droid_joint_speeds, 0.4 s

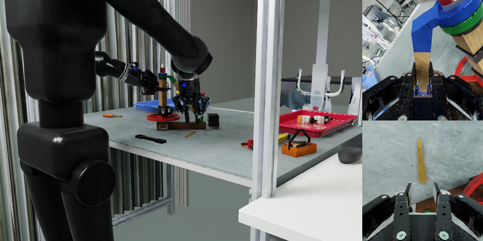R joints -44 -18 61 -79 -142 -33 -73, 431 -113 49, 20 6 -98, -28 96 0, 40. L joints -42 32 -79 -100 -77 24 -34, 461 76 149, 83 -37 -42, -56 -56 -61, 19. Camera -503 -952 289, 71 68 -19, 69 -72 -1

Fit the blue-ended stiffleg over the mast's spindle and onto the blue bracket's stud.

[0.00, 0.00, 0.00, 0.00, 0.00, 0.00, 0.00, 0.55, 0.00, 0.00, 0.00, 0.00, 0.00, 0.00, 0.00, 0.55]
